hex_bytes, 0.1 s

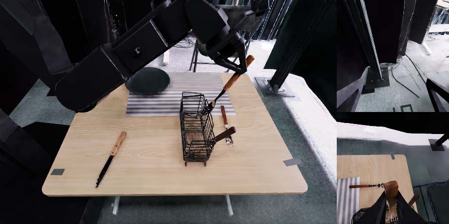R 173 228 347, 70 68 -20, -11 -18 -98, 14. L -805 349 959, 13 35 93, 99 -2 -13, 99. Base. Camera 534, 1 74 67, 100 -2 0

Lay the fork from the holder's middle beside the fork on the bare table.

8737908338607BF75DFFF80080080080080080001E800800800
